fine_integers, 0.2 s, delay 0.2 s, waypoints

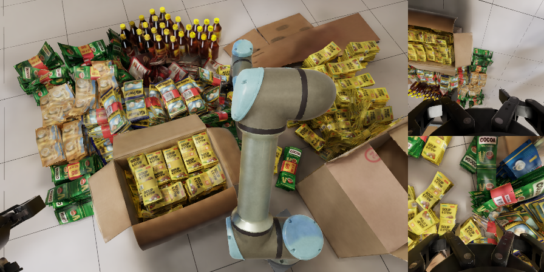R 621 -471 177, 1 0 -100, 43 90 0, 79. L 370 307 664, 49 -2 -87, 2 100 -1, 88. Camera 89 12 1247, 36 -21 -91, -51 -86 0
62080,-47103,17706,6875,30592,-24,7876,36986,30746,66444,283,26248,-160,8759

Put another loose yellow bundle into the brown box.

58785,-59332,9506,8194,30293,-1,7852,36986,30746,66446,283,26248,-160,8760
